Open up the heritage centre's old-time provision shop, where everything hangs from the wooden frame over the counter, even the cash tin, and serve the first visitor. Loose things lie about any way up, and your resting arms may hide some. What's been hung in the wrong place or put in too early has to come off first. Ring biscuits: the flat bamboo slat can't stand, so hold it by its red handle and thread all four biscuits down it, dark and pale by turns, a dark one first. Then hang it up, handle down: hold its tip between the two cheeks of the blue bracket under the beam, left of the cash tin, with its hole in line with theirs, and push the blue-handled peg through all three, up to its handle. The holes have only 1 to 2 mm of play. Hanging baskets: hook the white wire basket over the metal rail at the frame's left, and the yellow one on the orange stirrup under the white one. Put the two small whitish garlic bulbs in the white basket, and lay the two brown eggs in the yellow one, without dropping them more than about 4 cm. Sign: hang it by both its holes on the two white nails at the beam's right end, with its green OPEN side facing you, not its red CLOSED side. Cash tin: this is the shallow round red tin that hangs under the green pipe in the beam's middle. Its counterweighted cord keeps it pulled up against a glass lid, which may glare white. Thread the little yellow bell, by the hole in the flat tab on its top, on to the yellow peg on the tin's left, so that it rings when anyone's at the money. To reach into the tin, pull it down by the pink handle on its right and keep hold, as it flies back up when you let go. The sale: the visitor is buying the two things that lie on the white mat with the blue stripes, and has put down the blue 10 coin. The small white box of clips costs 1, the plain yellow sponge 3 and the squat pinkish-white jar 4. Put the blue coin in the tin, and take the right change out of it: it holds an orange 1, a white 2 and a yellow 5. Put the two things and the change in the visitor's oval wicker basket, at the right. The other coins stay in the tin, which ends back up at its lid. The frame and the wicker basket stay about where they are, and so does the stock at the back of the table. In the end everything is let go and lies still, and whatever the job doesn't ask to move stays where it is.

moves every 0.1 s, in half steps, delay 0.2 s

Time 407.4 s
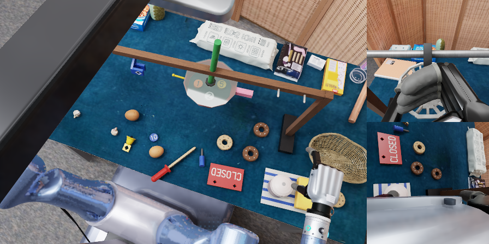C569 R593712291468577556531453583099e588647212 L430696381523541588597500475028e372649319

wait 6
L492488473
L483476449
L478474434
L487484454
L473494461486494492500
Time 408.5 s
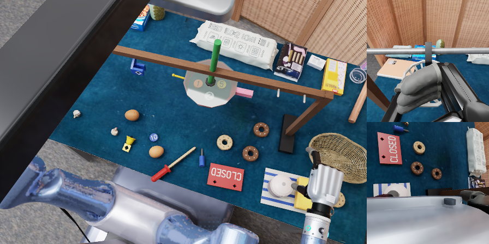C569 R593712291468577556531453583099e588647212 L428692375523540589597501475029e370645316

L455496457479488484500
L457496465483490487500
L455498465482488485507
L445496460476484481507
L464500471483490489505
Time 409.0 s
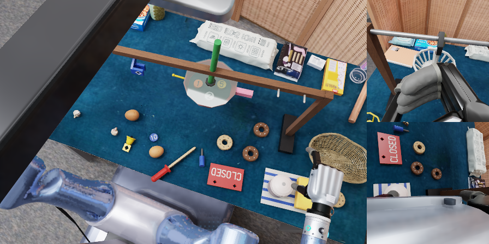C569 R593712291468577556531453583099e588647212 L420690365522549584598489481030e366641309

L466498476485490488500
L457498469476486481500
L453502466473482478500
L460502472475480477500
L467504480474480475500e485504459
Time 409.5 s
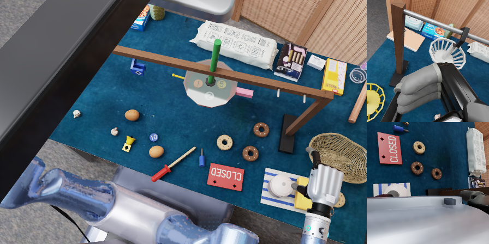C569 R593712291468577556531453583099e588647212 L409690357521561576596472496032e363641302

L471506485474482475500e486506461
L475506494477482477500
L478510499477480477500
L480516503477480477500
L479522506475482477500
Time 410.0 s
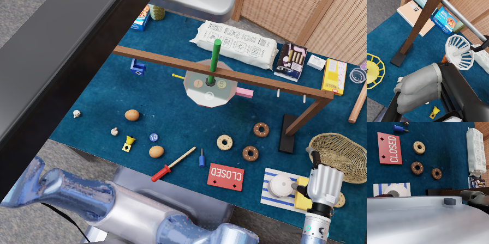C569 R593712291468577556531453583099e588647212 L401691353523572565588455518032e360642295

L476526509475482477500e494512477
L472530510475480477500e493514475
L463534516477478478500
L459540515477480478500
L452546513476482481500
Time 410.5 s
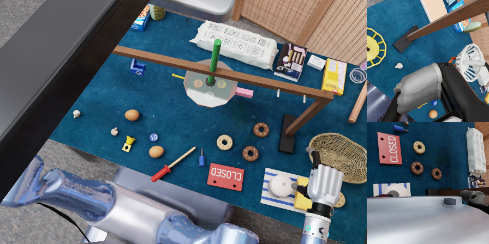C569 R593712291468577556531453583099e588647212 L394697356531580551569444546032e358645290

L446548509477482483500
L460534506484486491500
L458536502484488491500
L450542503483488487500
L446546503484486491500
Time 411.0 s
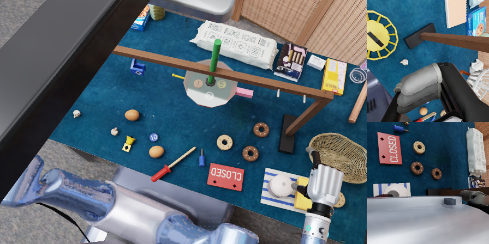C569 R593712291468577556531453583099e588647212 L384707359538583541551444565032e358650289

L447544500481488490500
L444546499481488488500
L442546498482486492500
L443550495481486490500
L443552495480486486500
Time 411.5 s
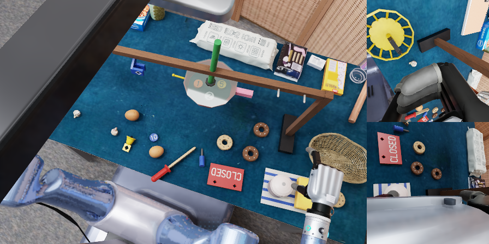C569 R593712291468577556531453583099e588647212 L371717360544584532537450579032e358655288

L449546495481488490500
L451546494481488488500
L450554493477486483500
L463542492484490491500
L470538494483490489500
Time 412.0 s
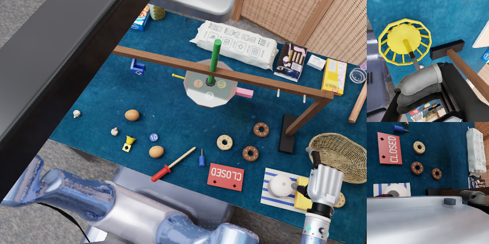C569 R593712291468577556531453583099e588647212 L359729359554581523520461590032e359662287

L474546493477488478500
L478554493475486477500
L485548495475488479500
L492528496485492488500
L499524496488494490500
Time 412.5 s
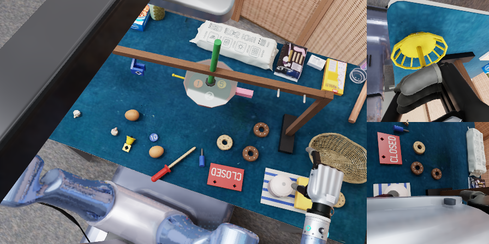C569 R593712291468577556531453583099e588647212 L353741357566574514505477597033e360668287

L505526496483494483500
L503530497484494485500
L502518499491496493500
L503514497492498495500
L504512499491496493500
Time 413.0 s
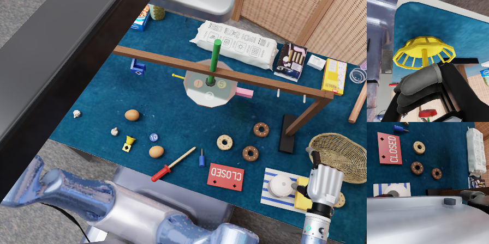C569 R593712291468577556531453583099e588647212 L353747356575566510497489599033e361669289

L502514499491496493500
L504512499493496492500
L503514497491498493500
L505516496490498491500
L502510499494498496500
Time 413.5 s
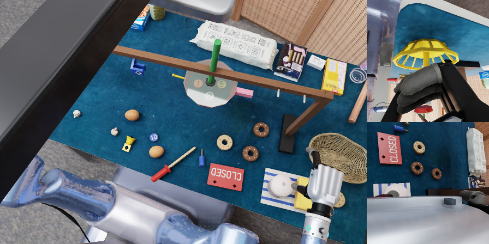C569 R593712291468577556531453583099e588647212 L354750356579561508493496600033e361669290

L499506498
hold
hold
hold
hold
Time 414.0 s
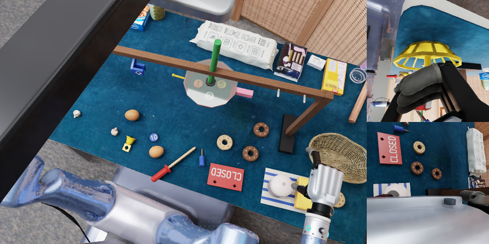C569 R593712291468577556531453583099e588647212 L355752356581559507492500600033e361670291

L515504501
L529506502
L534504507
L521500505
L516500503
L514500503
L517500505
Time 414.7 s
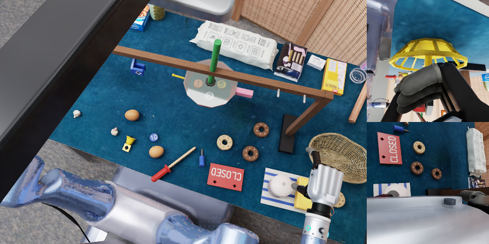C569 R593712291468577556531453583099e588647212 L360753356581559506492500600033e361668292

L515500505
L512500504
L514500503
L512500504
L508498504500500500463
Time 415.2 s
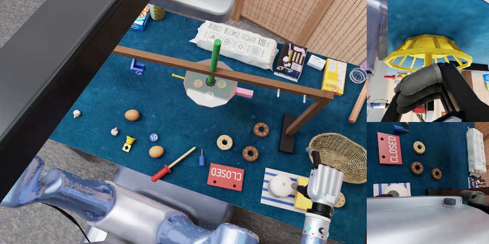C569 R593712291468577556531453583099e588647212 L364754356581559506492500600033e361666292

L501498504501500502463
L499496503503500501491
L501496502502500499491
L501496502502500499491
hold
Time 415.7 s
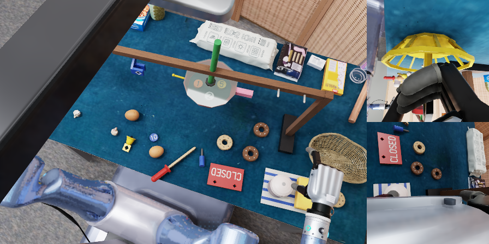C569 R593712291468577556531453583099e588647212 L365754356580559506492500600014e360665292

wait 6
L517456505
L535412509499498498491
L558422507499494492491
L579462495495492487491
L583478487495492485491
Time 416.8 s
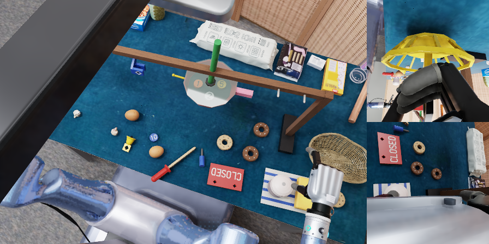C569 R593712291468577556531453583099e588647212 L366745357579561508491499600014e359656293

L553480493497494491491
L552484502497494492491
L560482512500494494491
L580478515500496489491
L555484510499496492491
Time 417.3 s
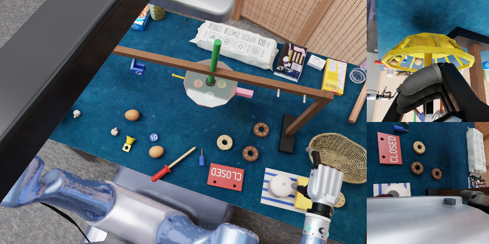C569 R593712291468577556531453583099e588647212 L383738357583555512484502599014e359647294

L553486517500494494491
L558486526501492496491
L581482530503492490491
L558486519502494493491
L554486525501496491491
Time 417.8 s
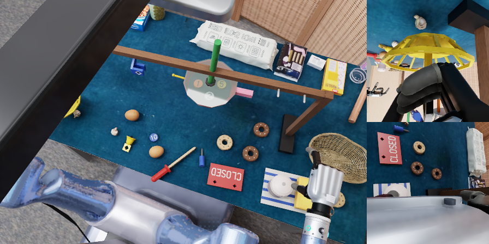C569 R593712291468577556531453583099e588647212 L397735362584552518478502598014e360648297

L552488538502492493491
L566486542504494492491
L550488531502496493491
L538490529502496495491
L530492530503496497491
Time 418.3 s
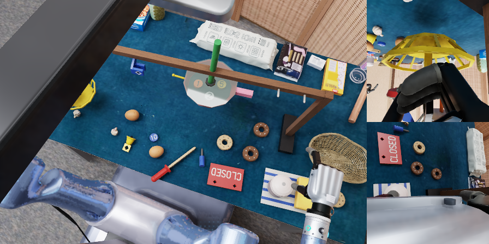C569 R593712291468577556531453583099e588647212 L410733369585547524472503596014e363654303

L532490529
L523492523501498497491
L519494518
L518496515501500497491
L516496513
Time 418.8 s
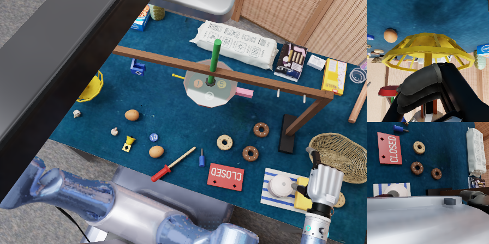C569 R593712291468577556531453583099e588647212 L416732376585545527468502595014e366658309

L511498513501498497491
L513496512
L512496510
L510496509
L506498506
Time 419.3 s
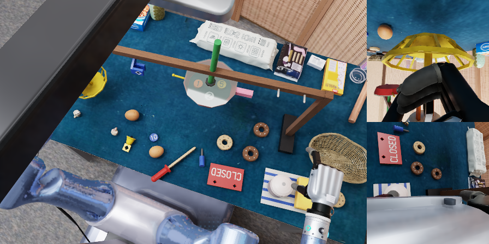C569 R593712291468577556531453583099e588647212 L419731379585543529467503594014e367659311

L505498502
hold
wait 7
L513500502499500498491
L525500504497500497491
L534496505
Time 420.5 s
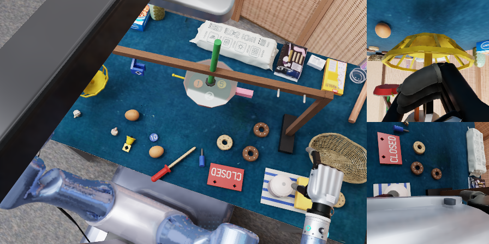C569 R593712291468577556531453583099e588647212 L420731380586543528467502595014e368659312

L532492507
L532496507
L530498506
L518500504
L512504504
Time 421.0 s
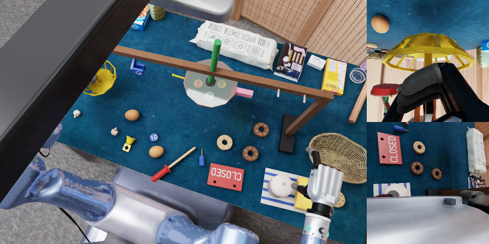C569 R593712291468577556531453583099e588647212 L428730381586543528468504594014e371662316

L510508503
L510508503
L505506502
L503508503
L501512502
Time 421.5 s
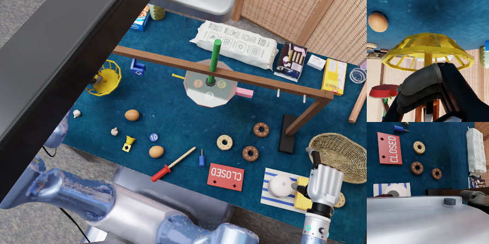C569 R593712291468577556531453583099e588647212 L432732381586542527468504595014e374666318

L501514502
L501510502
L501504502500500500528
L500502500500500500528
L500502500500500500516
